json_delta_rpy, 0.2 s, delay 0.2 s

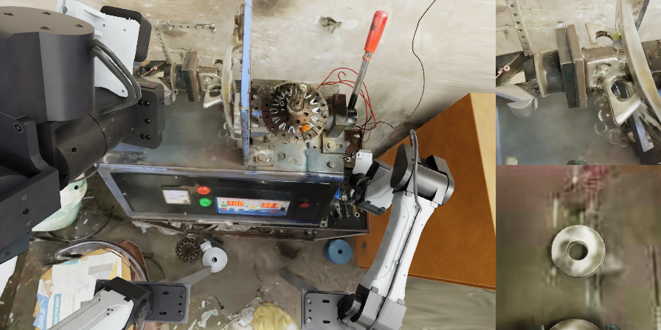R 411 -346 -306, 63 4 -78, 2 -100 -3, 24. L 311 138 367, 72 -13 -68, -17 -99 1, 0. Camera 117 -1 710, 28 1 -96, 5 -100 0

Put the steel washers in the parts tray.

{"right": {"rotation": {"roll": 0.2, "pitch": 0.1, "yaw": -0.1}, "grip": 0.19}}
